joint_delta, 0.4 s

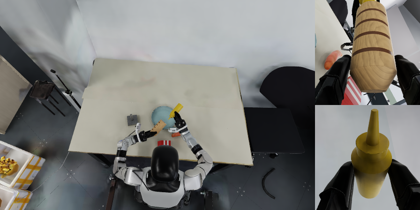R joints -48 -39 49 18 -40 1 -43, 398 -57 178, 71 52 47, -44 -19 88, 38. L joints -24 33 2 7 -75 54 -50, 283 61 124, 36 -91 19, -51 -2 86, 48. Camera -95 42 1193, 47 1 -88, 7 -100 2

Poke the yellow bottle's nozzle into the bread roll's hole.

R556455442456674418576497 L410557447559562526456498
